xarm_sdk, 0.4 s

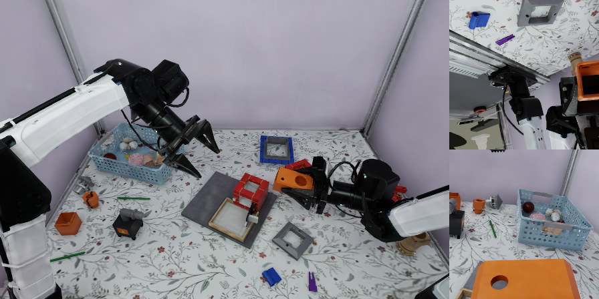R 270 -135 193, 34 94 -3, 92 -33 22, 48. L 250 69 283, -20 -67 -71, 82 -52 26, 73. Camera -184 17 678, 77 1 -64, 1 -100 -1
right.set_servo_cartesian([270.2, -135.3, 193.3, 98.4, -77.1, 151.6])
right.set_gripper_position(435)
left.set_servo_cartesian([250.4, 68.6, 282.8, 160.1, 40.7, 44.4])
left.set_gripper_position(661)

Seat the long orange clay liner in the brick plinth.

right.set_servo_cartesian([278.5, -131.8, 191.7, 98.5, -68.9, 146.9])
right.set_gripper_position(315)
left.set_servo_cartesian([243.7, 69.8, 282.6, 162.8, 42.5, 45.2])
left.set_gripper_position(670)
